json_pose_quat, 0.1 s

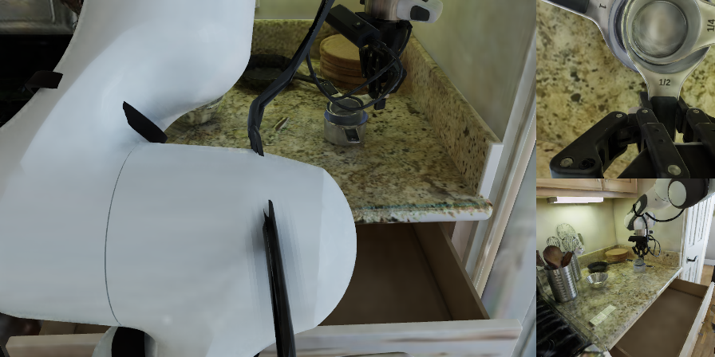R 654 -350 67, 1 1 -100, 97 25 1, 24. Camera -250 -54 522, 82 -8 -57, -9 -100 0
{"arm": {"position": [0.654, -0.350, 0.067], "rotation": [0.001, -0.613, -0.790, -0.007], "gripper": 0.024}}

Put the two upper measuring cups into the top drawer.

{"arm": {"position": [0.648, -0.350, 0.125], "rotation": [-0.001, -0.614, -0.789, 0.002], "gripper": 0.000}}
